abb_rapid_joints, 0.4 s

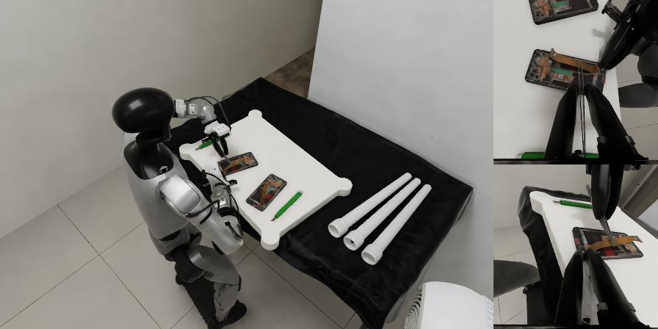R joints -25 -36 67 -16 17 16 -6, 230 63 56, 48 79 -38, 87 -38 31, 0. L joints -49 63 -57 13 -32 8 -64, 286 119 89, 1 -64 -77, -100 -2 1, 6. Camera -189 -674 1015, 40 55 -73, 81 -59 0
T_ROB_R: MoveAbsJ [-24.7,-35.5,67.2,-16.1,16.6,16.1,-5.5], vmax, fine, tool0;
T_ROB_R: g_MoveTo 0.0;
T_ROB_L: MoveAbsJ [-49.3,62.5,-56.6,13.2,-32.0,7.8,-64.2], vmax, fine, tool0;
T_ROB_L: g_MoveTo 5.7;

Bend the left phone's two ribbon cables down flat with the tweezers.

T_ROB_R: MoveAbsJ [-24.9,-35.7,67.1,-16.6,17.1,18.1,-5.6], vmax, fine, tool0;
T_ROB_L: MoveAbsJ [-52.8,54.5,-57.8,26.9,-28.4,3.5,-67.2], vmax, fine, tool0;
T_ROB_L: g_MoveTo 0.0;
